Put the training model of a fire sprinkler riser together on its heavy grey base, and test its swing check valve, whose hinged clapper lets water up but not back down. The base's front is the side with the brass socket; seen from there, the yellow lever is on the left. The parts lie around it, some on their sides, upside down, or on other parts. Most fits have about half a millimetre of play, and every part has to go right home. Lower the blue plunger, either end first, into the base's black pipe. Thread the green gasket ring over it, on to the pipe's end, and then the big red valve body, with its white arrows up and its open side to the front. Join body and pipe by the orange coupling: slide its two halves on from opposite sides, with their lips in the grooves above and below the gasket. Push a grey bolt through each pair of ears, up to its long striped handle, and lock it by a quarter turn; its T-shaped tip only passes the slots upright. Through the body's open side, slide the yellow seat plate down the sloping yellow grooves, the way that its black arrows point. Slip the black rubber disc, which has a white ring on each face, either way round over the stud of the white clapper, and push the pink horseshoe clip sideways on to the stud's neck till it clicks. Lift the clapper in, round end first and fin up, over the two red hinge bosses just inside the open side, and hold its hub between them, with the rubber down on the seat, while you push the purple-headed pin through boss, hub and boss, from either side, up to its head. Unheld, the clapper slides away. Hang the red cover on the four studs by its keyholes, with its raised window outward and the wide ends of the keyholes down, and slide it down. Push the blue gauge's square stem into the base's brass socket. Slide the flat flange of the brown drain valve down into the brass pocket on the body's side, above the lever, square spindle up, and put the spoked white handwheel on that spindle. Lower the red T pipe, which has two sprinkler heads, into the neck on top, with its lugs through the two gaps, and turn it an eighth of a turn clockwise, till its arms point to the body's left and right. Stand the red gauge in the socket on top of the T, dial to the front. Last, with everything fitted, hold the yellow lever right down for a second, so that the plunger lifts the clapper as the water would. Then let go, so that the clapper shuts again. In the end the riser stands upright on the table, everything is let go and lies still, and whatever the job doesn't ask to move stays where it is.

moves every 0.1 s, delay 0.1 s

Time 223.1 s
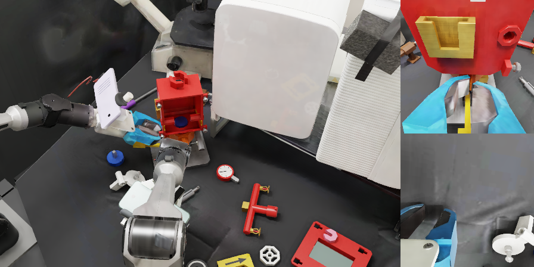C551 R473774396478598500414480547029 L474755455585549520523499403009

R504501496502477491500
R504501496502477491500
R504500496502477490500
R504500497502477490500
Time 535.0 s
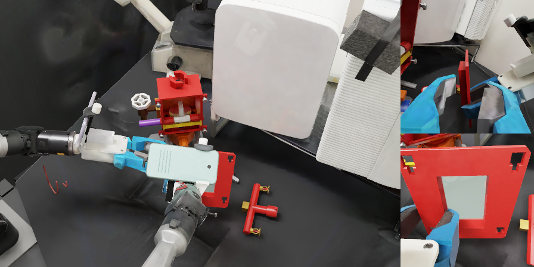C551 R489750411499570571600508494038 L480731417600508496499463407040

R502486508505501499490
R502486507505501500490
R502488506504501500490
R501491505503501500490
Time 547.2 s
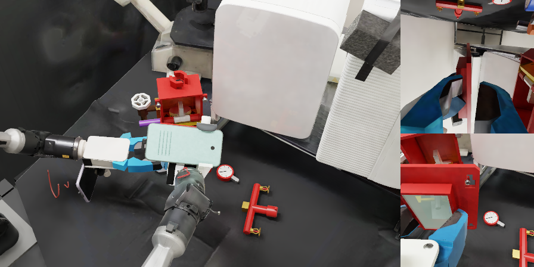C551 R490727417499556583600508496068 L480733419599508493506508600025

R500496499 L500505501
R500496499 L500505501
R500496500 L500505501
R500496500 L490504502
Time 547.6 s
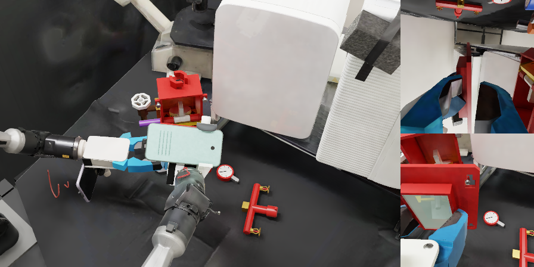C551 R490727417499556583600508496068 L480733419599508493506507600026

R500496500 L481503502500499502500
R500497500 L471502500500498503500
R499497500 L467500497
R499498505502497499490 L478502498499494504500
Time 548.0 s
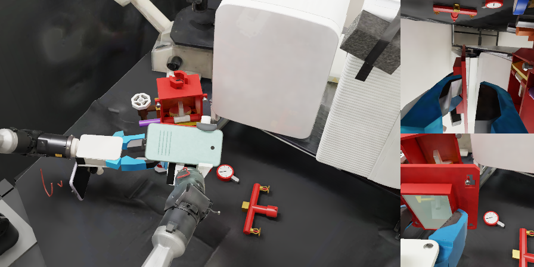C551 R490726417499556583600508496068 L474733421599510496503505600026

R499498512502495498490 L490505501498488507500
R499499517503493497490 L494507505498483507500
R499502519502493497490 L492507511497480507500
R499504520502493498490 L487504513497480505500
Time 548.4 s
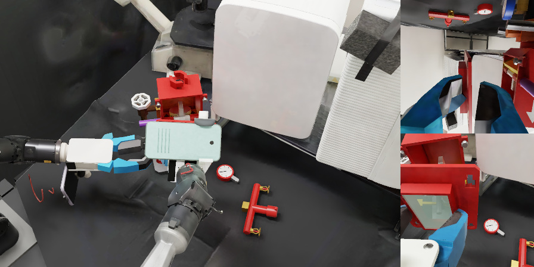C551 R490725420495553585600504503068 L470734421598516511488503599026

R499504520502492498490 L483501513497480504500
R499503521502492498490 L479499513498481503500
R497503521502491498490 L477499513498483503500
R496503520502492498490 L475499513498485505496
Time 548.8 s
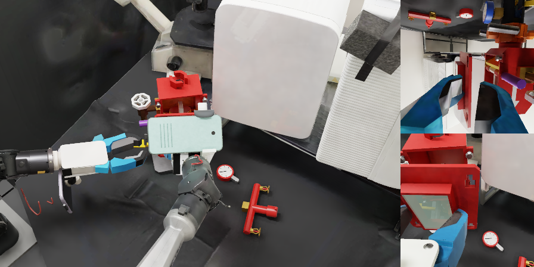C551 R490725426491551585599500511068 L465732424594519528470503595026

R496503518501493499490 L474499512498486506500
R496503517500495500490 L472499513497486509500
R496503515 L470498516496486511500
R495504514 L470501517495488513500
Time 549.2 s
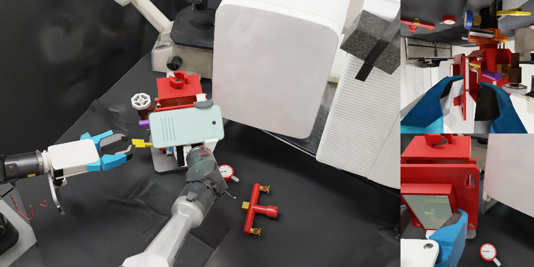C551 R490724432487550586598497517068 L457732428587526542456500590023

R494504514 L471505516494491516500
R495504511 L475508511493495518500
R498504507 L477508509492497519500
R501504504 L484506505494498513500
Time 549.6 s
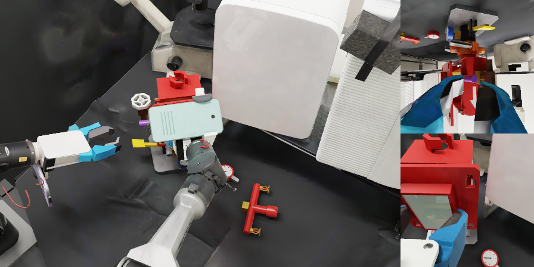C551 R488724435485550585598497519068 L449732433576543549447497585023

R501505503 L485506506493500513495
R501505503 L486508508491500513495
R501505503 L488506507492501512500
R501504502 L491504505492501509500
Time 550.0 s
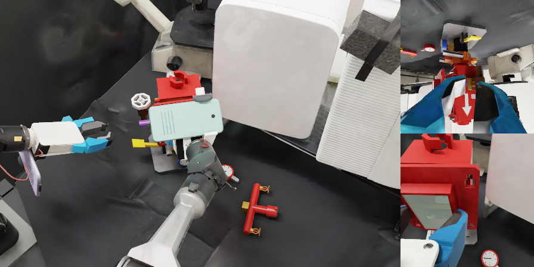C551 R489725436485550585598498519068 L443732436567558546447495584018

R500502501 L492503506493501507500
L493502506494501506500
L494502506494502505500
L494501506494501504500
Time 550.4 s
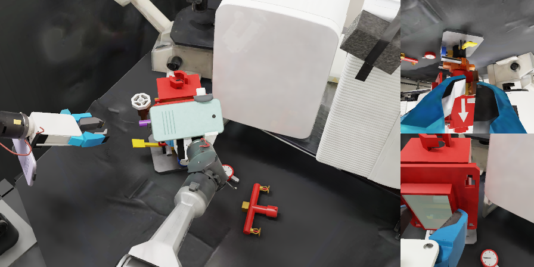C551 R489726436485551585598498518068 L441731438564565542448497585018

L494501505494501504500
L496502502496501503500
L497503501497500502500
L499504500
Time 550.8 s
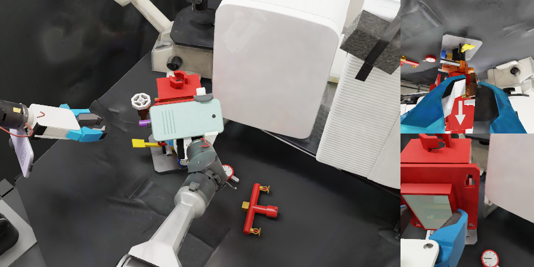C551 R489725436485550585598498518068 L440731439562569538449499586018

L499503501
L499502501
L499502502
L499502501
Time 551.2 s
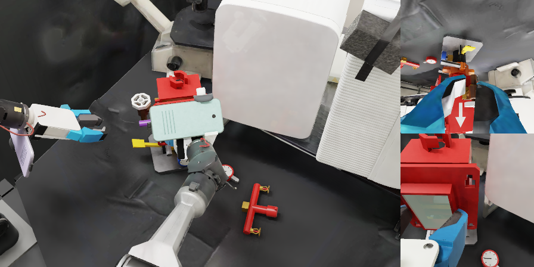C551 R489725436485550585598498518068 L440732439562570537449499586018

L499502501
L499501501
hold
hold
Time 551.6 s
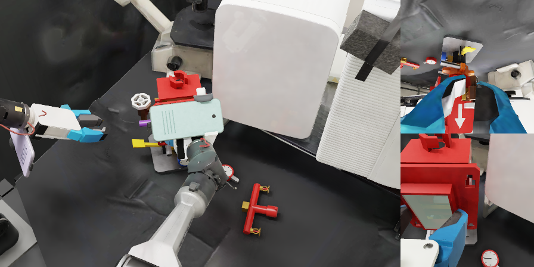C551 R489725436485550585598498518068 L440732439561570537449500586018

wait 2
R500500502
R500500503501500500490
R500500504
R500499505501501500490
R500499505
R499499506
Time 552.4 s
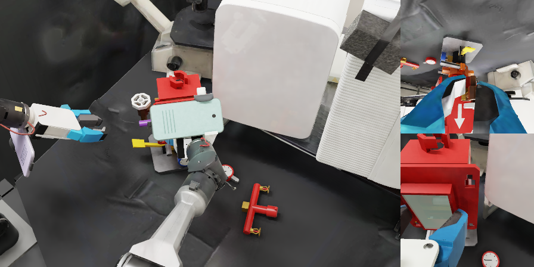C551 R489726437485550585598499518068 L440732439561570537448500586018

R499498507
R500496508
R501495508
R501495507
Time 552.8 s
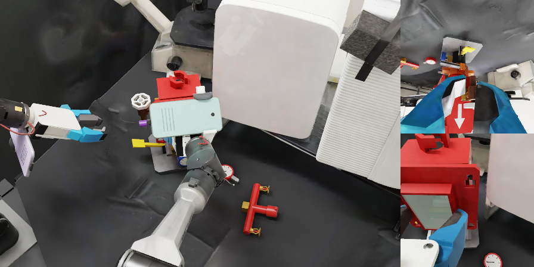C551 R488727439485550585598500518068 L440732439561570537448500586018

R500500500500500500490
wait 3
R502496500501500499490
R505492499501500498490
R504493499
R502493500
R502493500
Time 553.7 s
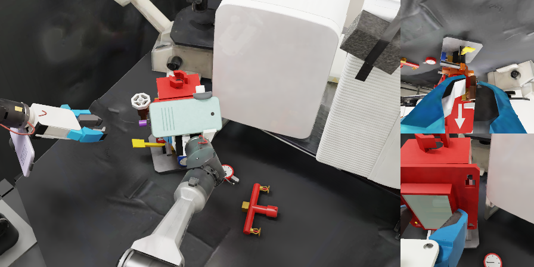C551 R488727439485550585598500518068 L440732439561570537448500586018

R501493500
R501493500
R501493500
R501494499
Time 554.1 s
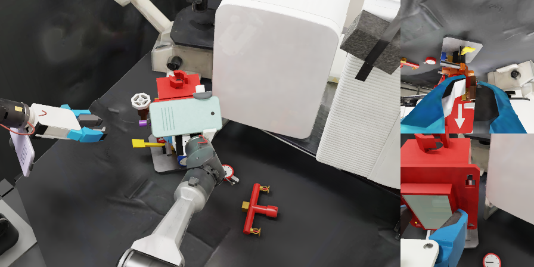C551 R488726439485551585598499518068 L440732439561570537448500586018

R500495499
R500497499
R499499498
R499500498
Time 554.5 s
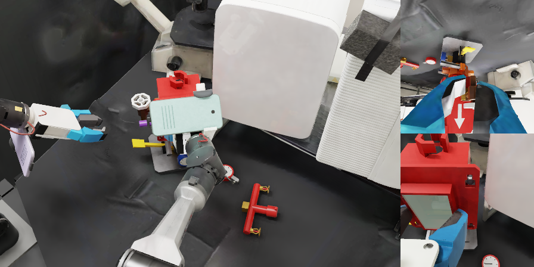C551 R488725440485550585598499518068 L440732439561570537448500586018

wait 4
R500501501
R501501502
R500501503501501500490
R500501504
R500501505
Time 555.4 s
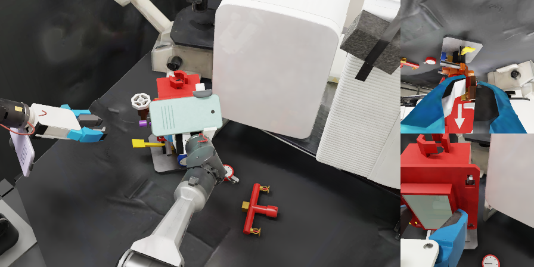C551 R488725439485550585598499518068 L440732439561570537448500586018

R501500506
R501500507
R500500508
R500500509
R500500510
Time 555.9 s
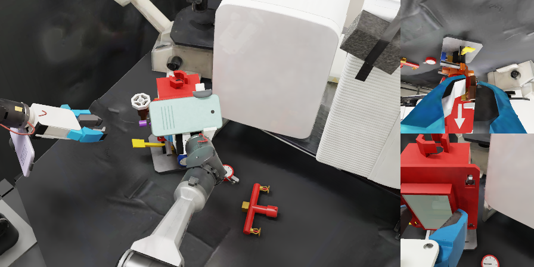C551 R488725440485550585598498518068 L440732439561570537448500586018

R501499510
R501499510
R500499509
R500498508
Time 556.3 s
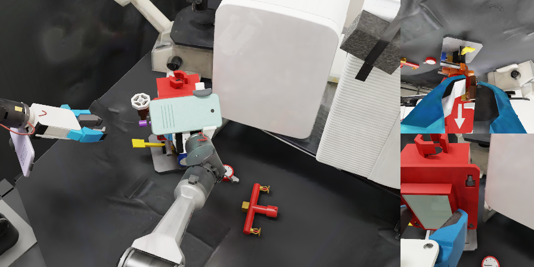C551 R488725441485550585598498518068 L440732439561570537448500586018

R501498507
R501498507
R501499507
R501499507
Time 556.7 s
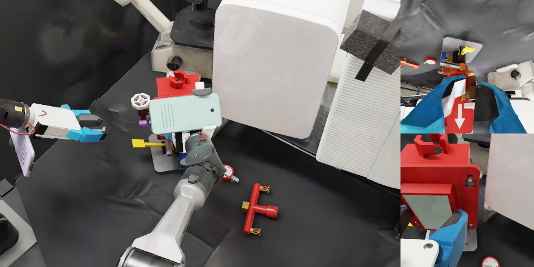C551 R488725441486550585598498518068 L440732439561570537448500586018

R501499505
R501499503
R502500502
R502500502
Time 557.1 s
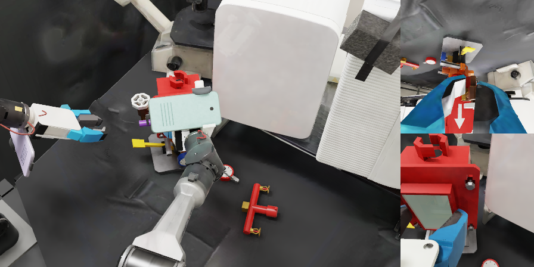C551 R488725442486550586598498517068 L440732439561570537448500586018

R501500502
R500500500
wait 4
R501501499
R501502499
R501503499
R501504498
R501505498
R501505498
